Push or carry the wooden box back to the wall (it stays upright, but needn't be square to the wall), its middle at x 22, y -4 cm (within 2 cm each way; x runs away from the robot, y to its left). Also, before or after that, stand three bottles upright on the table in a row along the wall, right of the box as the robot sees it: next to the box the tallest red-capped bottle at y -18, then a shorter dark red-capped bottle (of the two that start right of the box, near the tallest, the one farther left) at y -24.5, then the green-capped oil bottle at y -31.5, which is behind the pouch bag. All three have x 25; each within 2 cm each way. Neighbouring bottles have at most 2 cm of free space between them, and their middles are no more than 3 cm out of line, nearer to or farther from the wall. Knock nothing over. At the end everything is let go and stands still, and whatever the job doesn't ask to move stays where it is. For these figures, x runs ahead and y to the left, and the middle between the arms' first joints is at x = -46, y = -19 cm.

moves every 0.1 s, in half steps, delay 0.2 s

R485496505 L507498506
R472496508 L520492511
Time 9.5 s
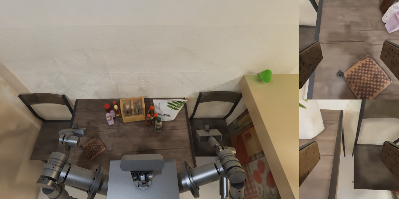C557 R602802391497564577600497506078e608777245 L378801380493583555600503508077e381793266

R445486517 L533490519
R423480524500498502500 L540488525501504496500
R405474531499498506500 L552482534502508492500
R397472533499498506500 L559480537502510490500
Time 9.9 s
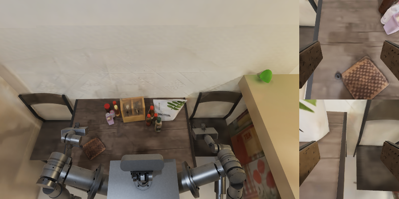C557 R592799394497564577600497507078e601781250 L381800382493583555600503508077e381794270

R390470536499496506500 L566480543501512488500
R392470534496496507500 L570478546499514484500
R392468534496496509500e466534593 L572476546500516480500
R390468536498496510500e483530597 L572476544500518480500
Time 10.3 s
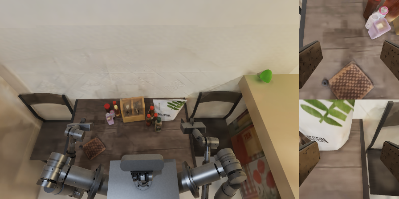C557 R570792401492565576600503508078e586789265 L393797390503584554600495502077e382796284

R392468538500494508500 L572476544499518477500
R392470534498496510500 L572476544499518477500
R392468534496496511500e469508596 L572476544499520477500
R390468536497494512500e485508605 L572476544499520477500
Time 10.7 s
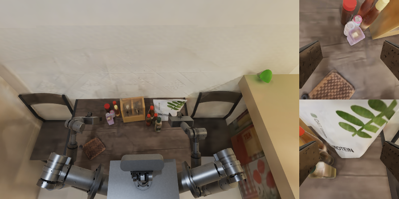C557 R547785408484565574599512510078e577794284 L407794399523583551597479490077e385797299

R393466538500494508500 L570476544501518478500
R394470536498496508500 L571476542501518478500
R390470536498496510500e470486590 L571476542500516482500
R392470534498496508500e485484599 L570474544499514484500
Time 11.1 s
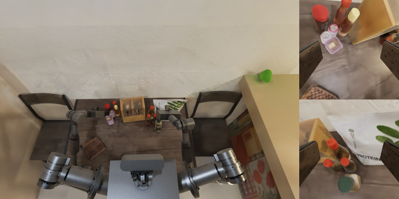C557 R526779414477566572597520513078e569794301 L419791407541579546591464480077e389796310

R399474544500496502500 L571474542501512486500
R397478549499498504500 L571474542502510490500
R416492558e490472584 L565478539501506494500
R435506562e512478588 L560480535
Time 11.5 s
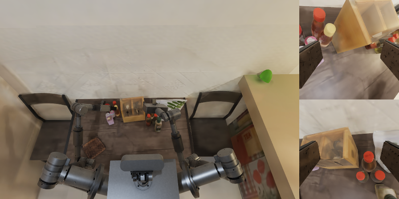C557 R499772423470566569595528515078e561789320 L434787417555574539583453472077e393793322

R469522567 L551482527
R488534563 L542484521
R504536548e530500533 L532488515
R512532531e537504528 L525490509
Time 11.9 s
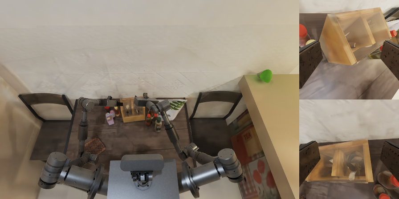C557 R486773435469565569594529515078e559784334 L445784424557573539582451471077e397790329

R512520519 L515492505
R507508508 L508494502
R505506505 L506494499
R505506505 L506494499
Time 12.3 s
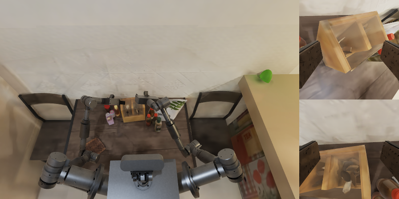C557 R487777441469565569595529515078e563784338 L448783426557573539582451471077e399789331

R505506503 L507494497
R503508503 L504498499
R502504502
hold
hold
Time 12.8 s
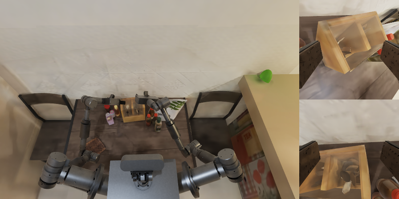C557 R487778441469565569595529515078e564784338 L449783427557572539582451470077e399789331

hold
R500518498 L502516498
R499536496 L505534495
R495556495 L507554495
R493566494e526518483 L509568498
R487550495e521510496 L515552499
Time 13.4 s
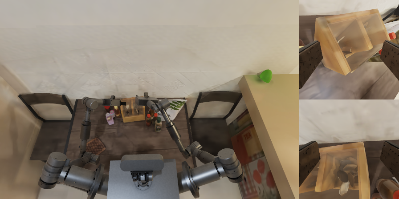C557 R487783441469565570595528515078e565785336 L450787426558572539582451470077e399791328

R482526498 L520528500
R480510498 L520510502e490500498
R482502496 L518502502e485498505
R484498497 L514500501
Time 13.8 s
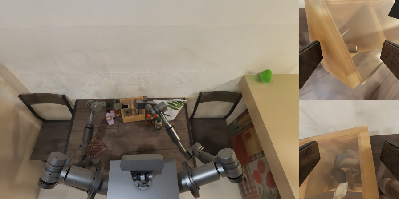C557 R485793440470566569595528514078e568787334 L453796426557572539582451470077e401793323

R486498499e505496515 L514498503
R490498498e507498514 L510498502
R495500497 L504500499
R495500497 L505500497
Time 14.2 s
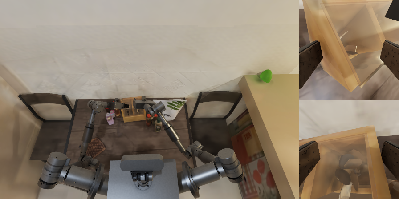C557 R483793441472565570595527514079e567786336 L454796427556573540583452471078e399792323

R495500497 L505500497
R495498497 L506500499
R495498497 L506500499
R495500497 L505500497
R495500497 L505500497
R492490498 L506490501
R490482498 L510480502
R491482504500502502500 L506480510500506498500
R492482509500506502500 L502484517500510498500
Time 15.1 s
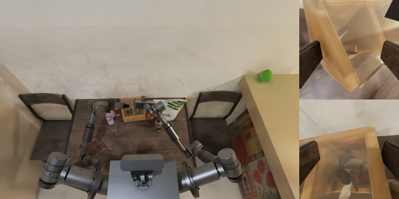C557 R483793441472566570596526513079e567786337 L454796427556573539583452472078e399792325

R491488514502510502500 L502486527502514500500
R489494520502512502500e491484525 L501490535502516500500
R488496528500514502500e487478532 L499492545502516498500
R488494536500514502500 L497492553502518498500
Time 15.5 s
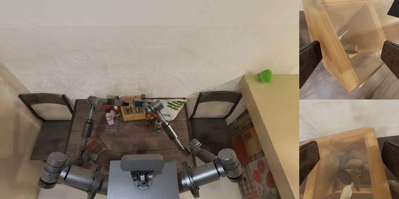C557 R483791443477566571596526507079e564783340 L453795432558574534581451468078e397789332

R485494542502512502500 L496492556502516498500
R482494545502508502500 L498490559502512498500
R479494549 L496490554502506498500
R475494550 L495490552
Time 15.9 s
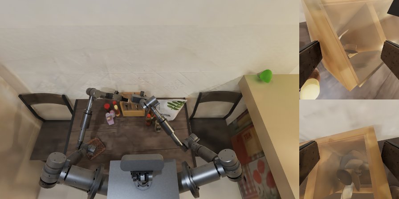C557 R482791450484567573596526497079e561779345 L451795441561574528578451460078e394783342

R474494545502496502500 L492492545502500498500
R472494543502494502500 L492490539502498498500
R470494532500494502500 L490490528502496498500
R468494524500494502500 L488492520502496498500
